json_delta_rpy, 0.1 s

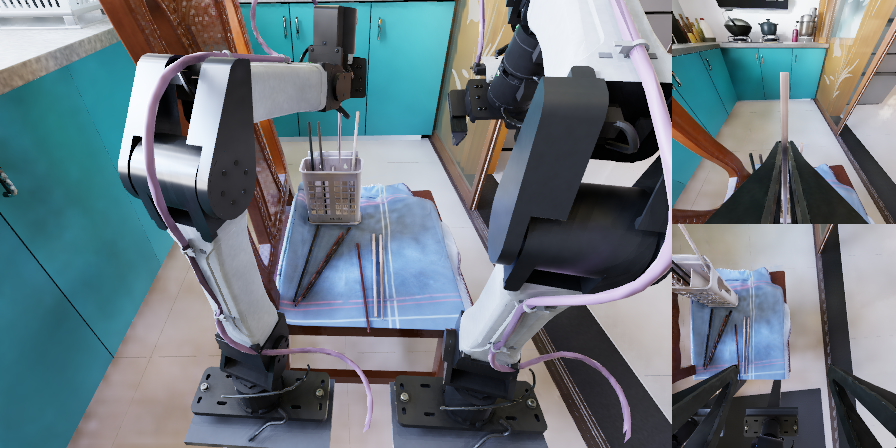R 279 -191 323, 49 0 -87, 1 -100 1, 90. L 480 51 367, 98 2 -20, 2 -100 -2, 5. Camera -240 1 556, 78 8 -62, 7 -100 -4

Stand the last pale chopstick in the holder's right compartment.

{"left": {"position": {"x": 7.3, "y": 0.3, "z": -2.1}, "rotation": {"roll": 0.0, "pitch": -0.7, "yaw": 0.0}, "grip": 0.00}}
